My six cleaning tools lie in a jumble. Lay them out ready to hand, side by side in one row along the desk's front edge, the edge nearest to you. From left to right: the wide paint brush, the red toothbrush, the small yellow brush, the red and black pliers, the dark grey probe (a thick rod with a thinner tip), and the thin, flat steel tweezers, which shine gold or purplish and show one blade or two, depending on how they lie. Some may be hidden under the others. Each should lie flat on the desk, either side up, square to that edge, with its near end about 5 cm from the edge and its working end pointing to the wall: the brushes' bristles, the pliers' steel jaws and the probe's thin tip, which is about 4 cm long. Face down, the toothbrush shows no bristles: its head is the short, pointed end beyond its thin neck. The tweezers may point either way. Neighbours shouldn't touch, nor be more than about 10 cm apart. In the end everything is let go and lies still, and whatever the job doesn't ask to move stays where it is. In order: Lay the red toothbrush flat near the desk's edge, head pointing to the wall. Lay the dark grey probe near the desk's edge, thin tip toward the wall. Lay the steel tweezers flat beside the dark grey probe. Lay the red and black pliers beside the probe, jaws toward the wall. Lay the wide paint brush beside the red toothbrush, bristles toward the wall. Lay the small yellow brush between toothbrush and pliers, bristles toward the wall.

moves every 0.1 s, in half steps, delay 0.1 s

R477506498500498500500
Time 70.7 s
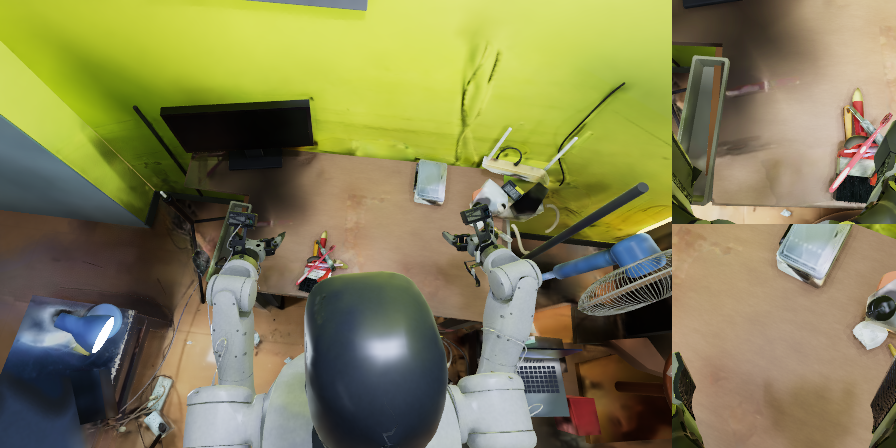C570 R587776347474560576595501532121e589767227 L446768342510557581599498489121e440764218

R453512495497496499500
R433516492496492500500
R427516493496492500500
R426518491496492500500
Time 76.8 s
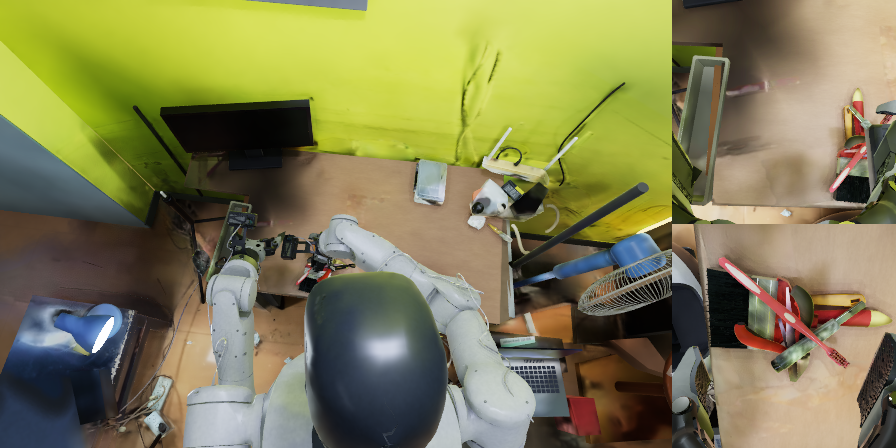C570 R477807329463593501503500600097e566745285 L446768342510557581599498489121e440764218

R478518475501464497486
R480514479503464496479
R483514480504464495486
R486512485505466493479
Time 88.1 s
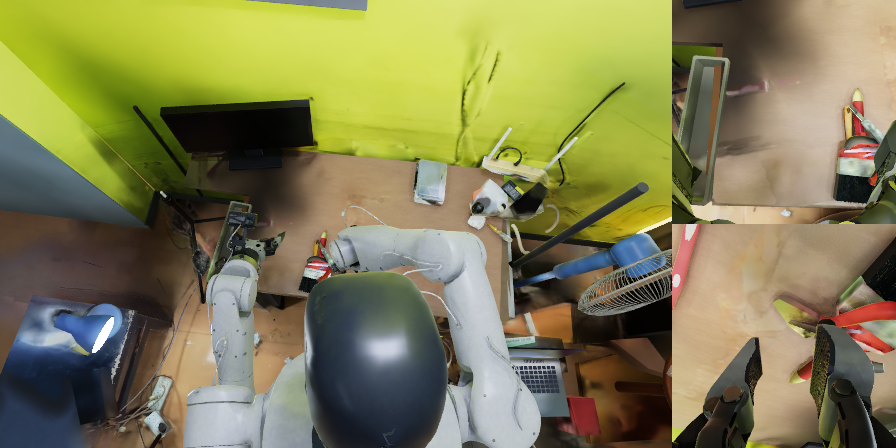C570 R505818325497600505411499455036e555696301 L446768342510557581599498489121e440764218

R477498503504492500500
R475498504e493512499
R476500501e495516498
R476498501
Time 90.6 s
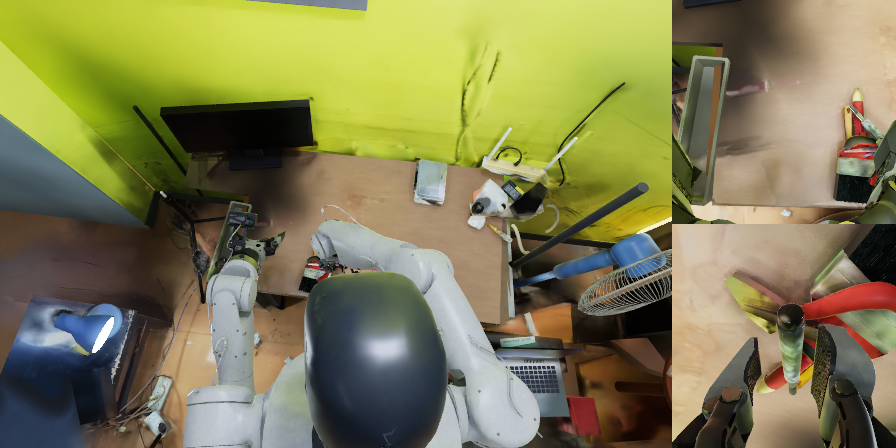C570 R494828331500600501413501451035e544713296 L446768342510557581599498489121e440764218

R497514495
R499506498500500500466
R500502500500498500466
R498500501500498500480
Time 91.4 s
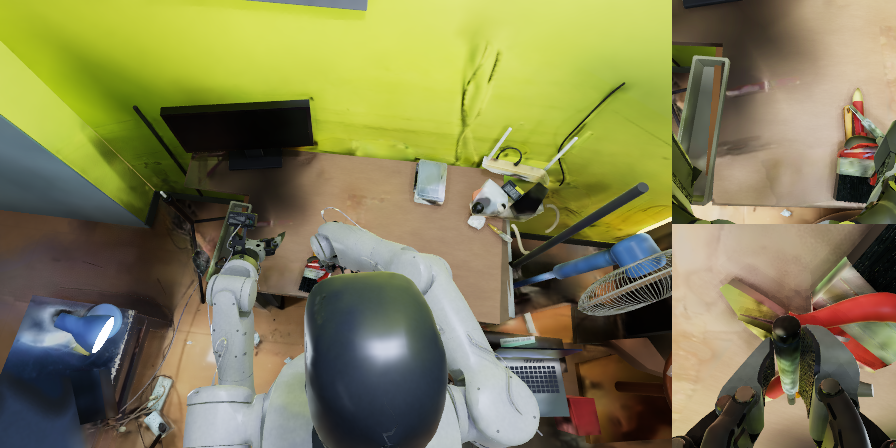C570 R494829331500600500413500451016e544715296 L446768342510557581599498489121e440764218

R500482500
R501466502
R501456502
R500452504e525470514
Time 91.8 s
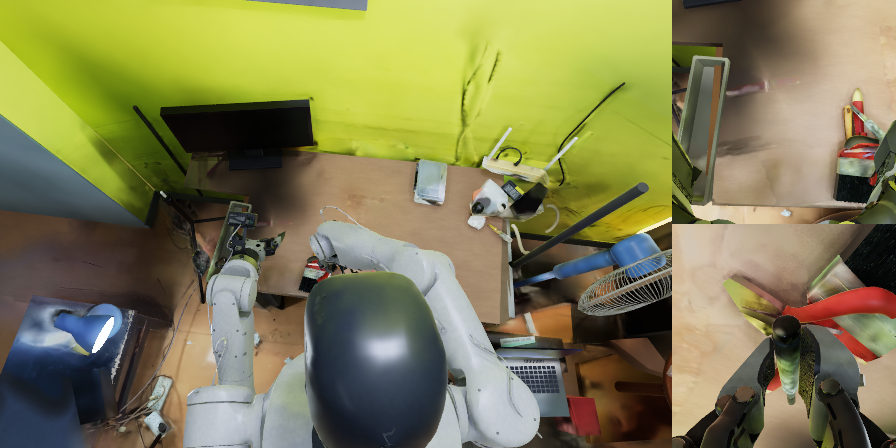C570 R494824330500600500413500451016e546712297 L446768342510557581599498489121e440764218

R500454504e524476512
R499472503
R500490504
hold
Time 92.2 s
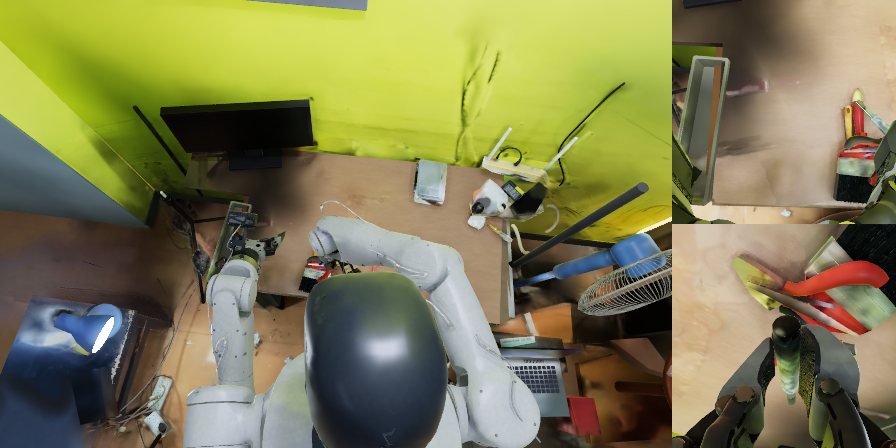C570 R494818331500600500413500451016e550707299 L446768342510557581599498489121e440764218

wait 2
R524502494500502500490
R546504488500504500490
R564504485500508500490
R571504484503510501490
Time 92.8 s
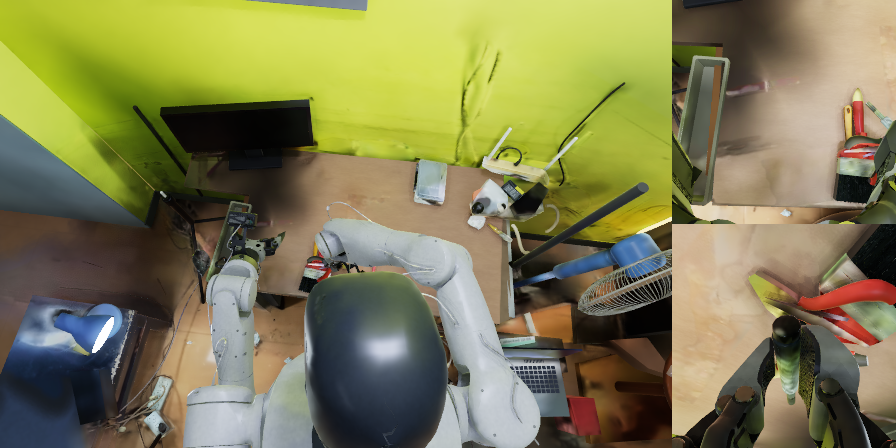C570 R501819328500600500412500453016e556706301 L446768342510557581599498489121e440764218

R574506482503510501490
R546502488500506500490
R546502488501508502490
R560504485504512503490
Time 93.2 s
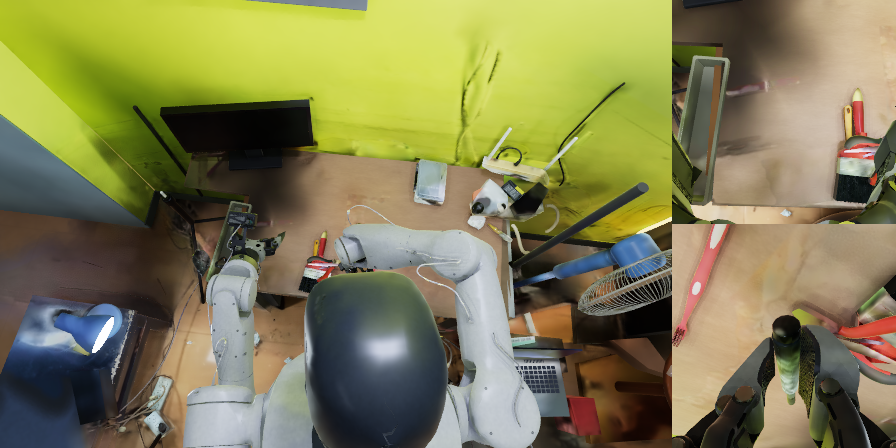C570 R512820326499600503409500458016e568704302 L446768342510557581599498489121e440764218

R575508480501516502490
R550504488500510500490
R550504488502512499490
R560506485504516500490
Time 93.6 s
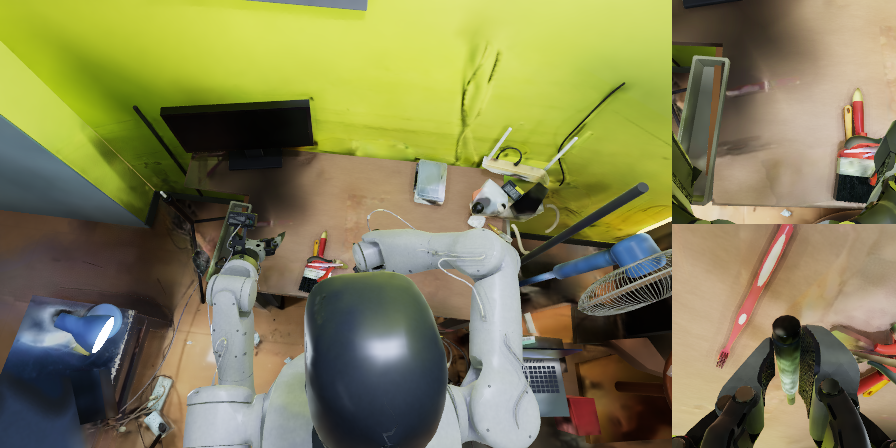C570 R523821323499600505406500466016e579703302 L446768342510557581599498489121e440764218

R573508481503520501490
R551506485501512502490
R550506483501512502490
R561506482504516500490
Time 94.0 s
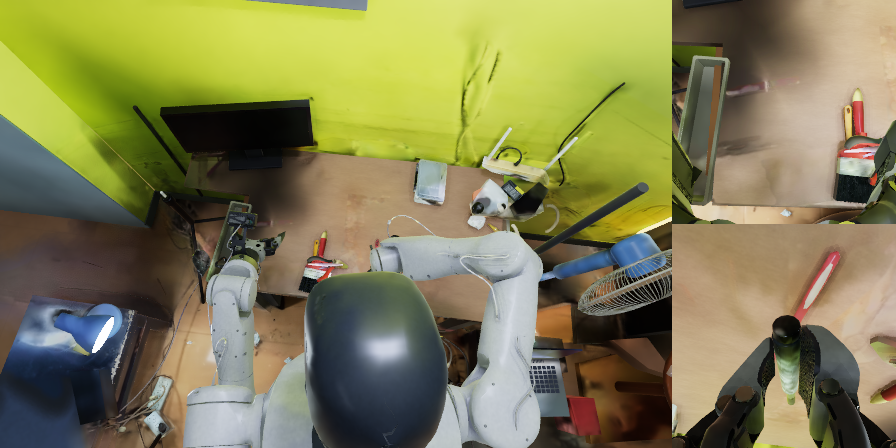C570 R534822320498600507403500476016e590703299 L446768342510557581599498489121e440764218

R575508480504520500490
R547506483501514502490
R547508483500516500490e528490488
R559508483504520500490e537488484
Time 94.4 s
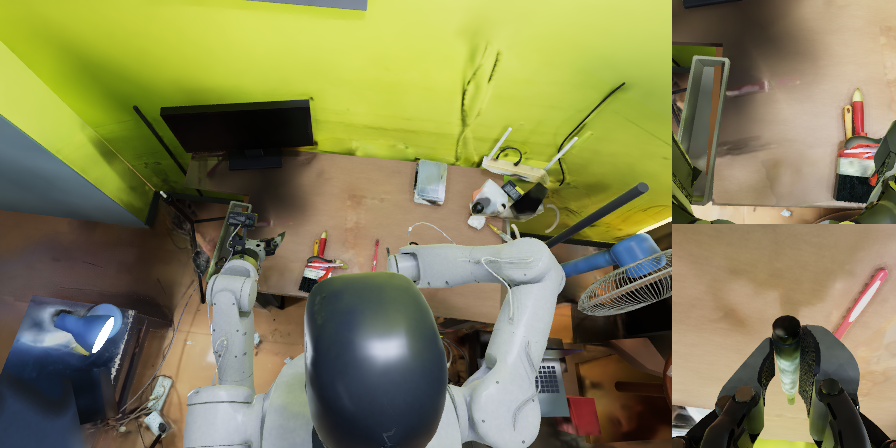C570 R545824317498599510401499488016e600704295 L446768342510557581599498489121e440764218

R562506484504516498490
R561506482504520500490
R568506483506526499490
R569508476504526498490
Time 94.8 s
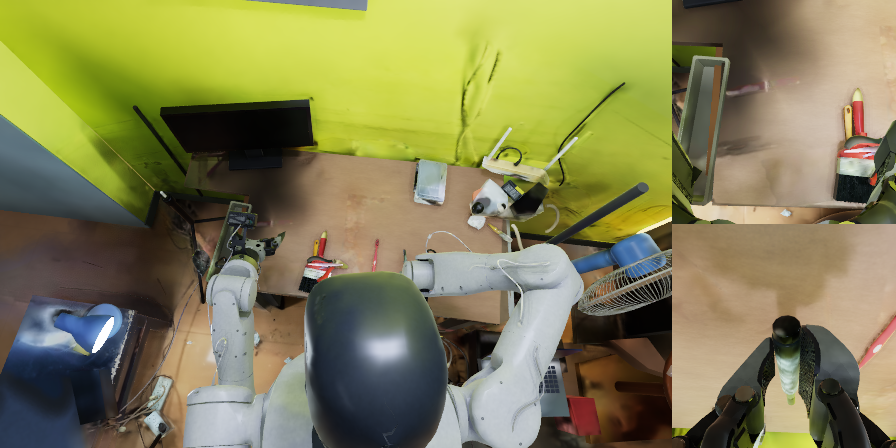C570 R558825314501599515400500503016e608703291 L446768342510557581599498489121e440764218

R561508478504522500490e538494474
R553508482503516501490e526490480
R551506485502512499490
R544506489502508499490
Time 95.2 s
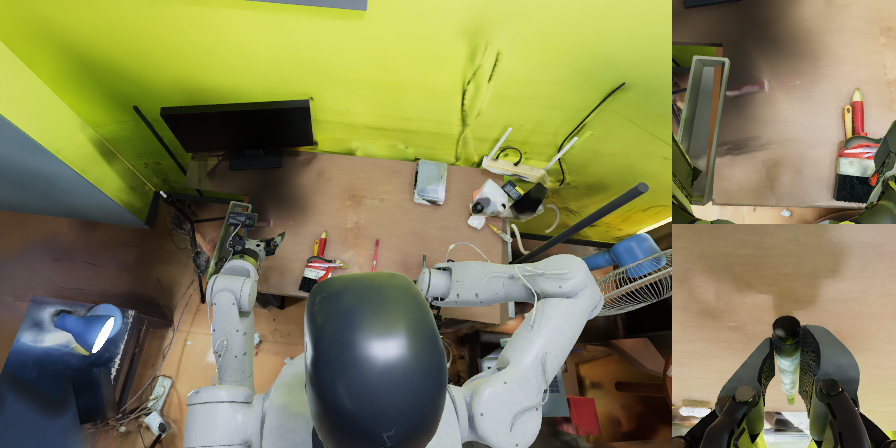C570 R569826311503598517401500516016e615703286 L446768342510557581599498489121e440764218

R538508487
R534508492
R529508492
R528508493e502490499
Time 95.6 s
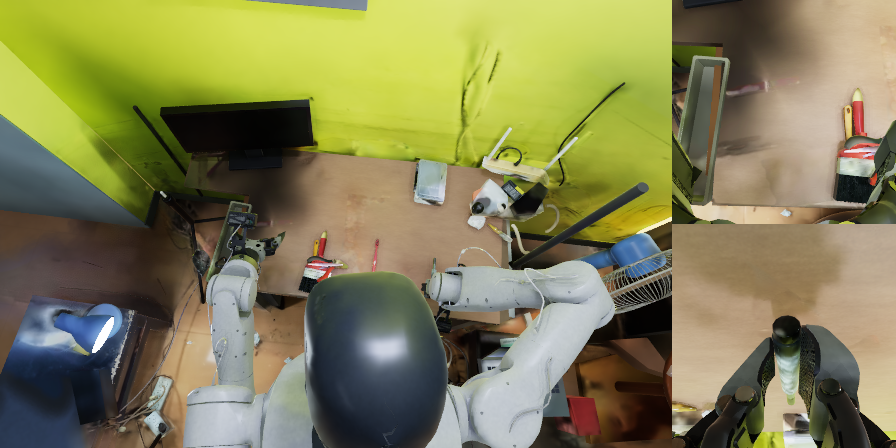C570 R576828309503598517401500517016e619702283 L446768342510557581599498489121e440764218

R526510494e500492500
R523510497
R519512497
R519516497
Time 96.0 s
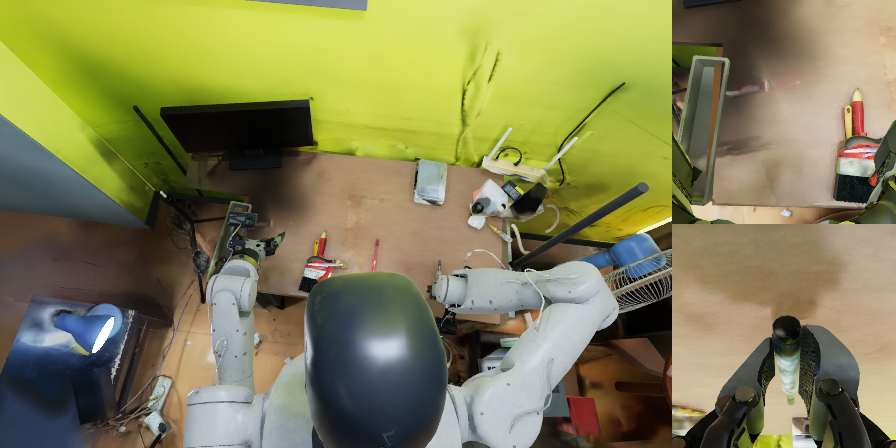C570 R580830308503598517401500517016e619702283 L446768342510557581599498489121e440764218

R515520494
R509520495
R505518497
R502516499
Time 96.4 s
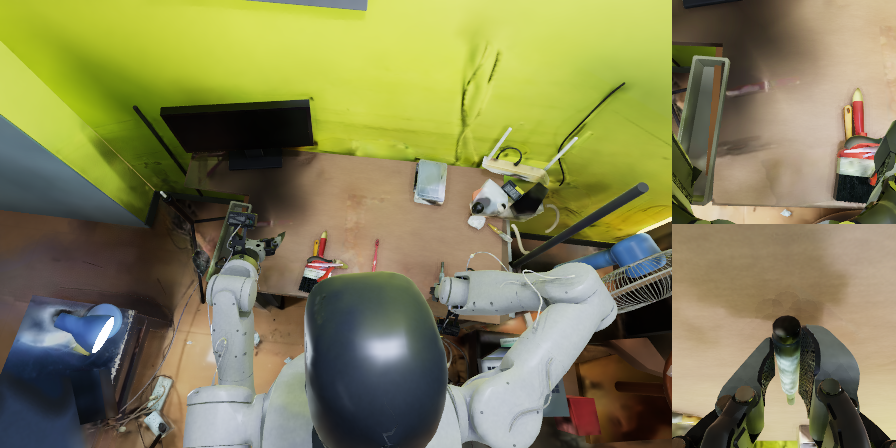C570 R582834307503599517402500517016e619703283 L446768342510557581599498489121e440764218

R498514501
R496514502
R498514501
R498510501
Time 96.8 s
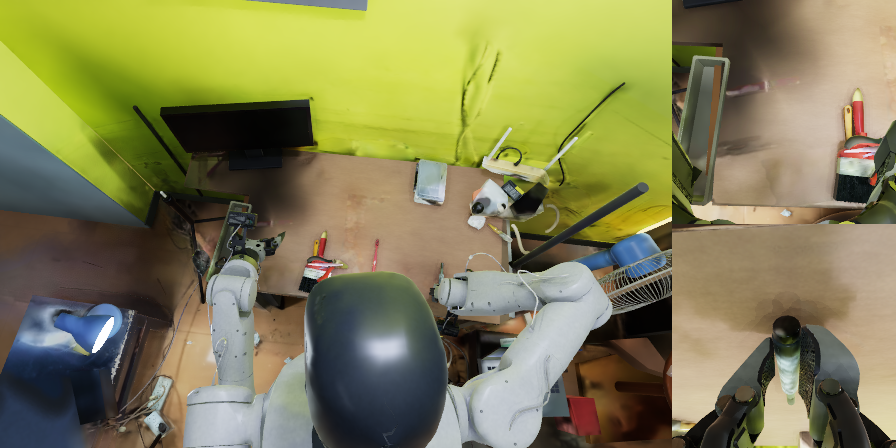C570 R582836307503598517401500517016e618705283 L446768342510557581599498489121e440764218

R498504501500500500515
R496500502500500500515
R498500501500500500512
hold
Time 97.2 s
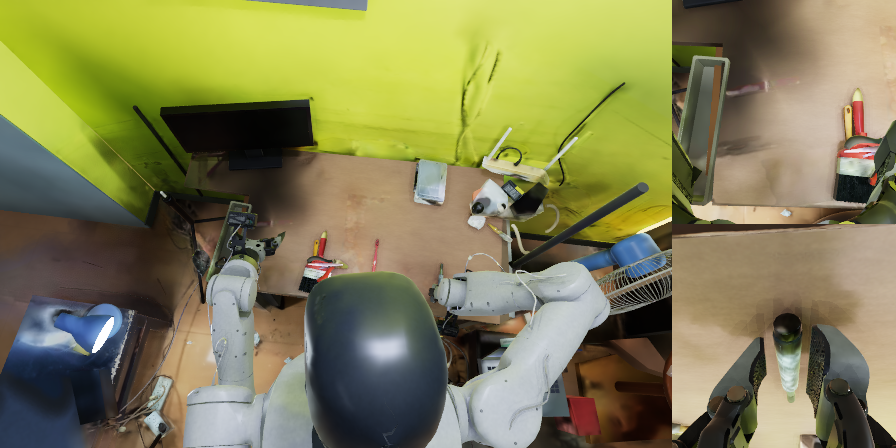C570 R582837307503599517401500517030e618706283 L446768342510557581599498489121e440764218

hold
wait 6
R500474500
R500450500
R475428508501506502500
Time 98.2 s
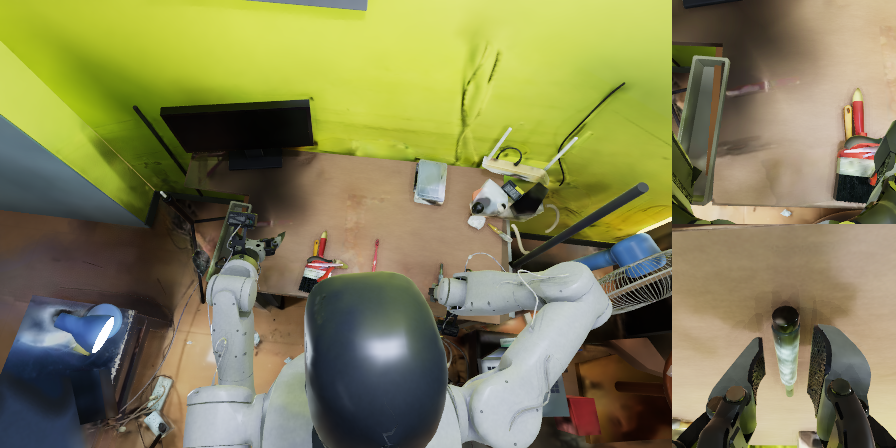C570 R582832307504599517401501517030e618703283 L446768342510557581599498489121e440764218

R449416515499510503500
R429440523500512504500
R427472524500516504500
R425490516496516505500
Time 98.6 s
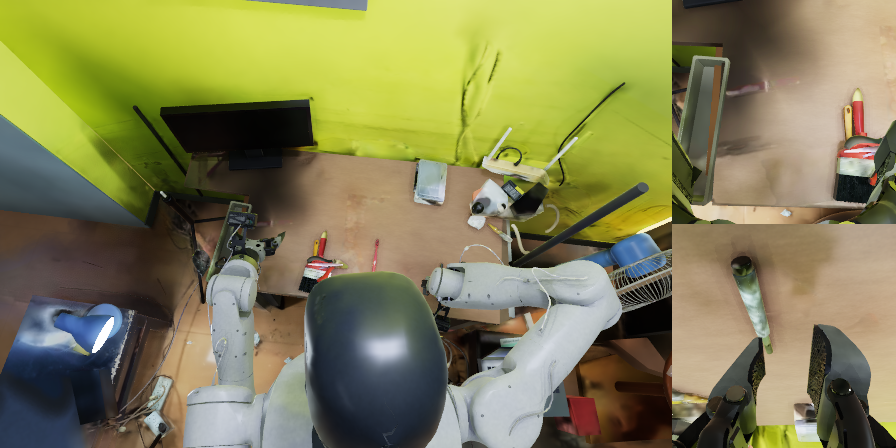C570 R570821310504599515404500528030e618699284 L446768342510557581599498489121e440764218

R449496510497510504500e463500533
R448498513499512503500e458498533
R441498517496518502500
R425498520496520505500
